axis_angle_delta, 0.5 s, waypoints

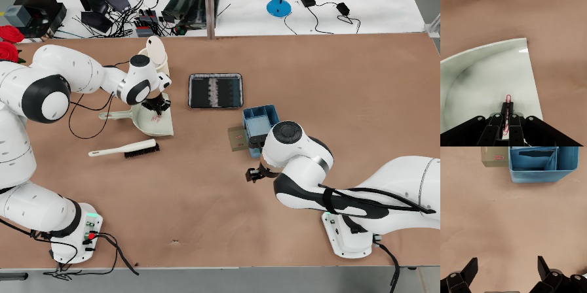R 113 -196 186, 0 -1 -100, 19 -98 1, 88. L 497 245 17, -1 0 -100, -7 -100 0, 7. Camera -192 -29 1141, 41 -1 -91, -2 -100 0

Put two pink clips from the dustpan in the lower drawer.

right position: 0.0 0.0 0.0; rotation: -0.45 0.88 -0.14 0.1; gripper: 8.9
left position: 2.5 -0.2 3.4; gripper: 0.0
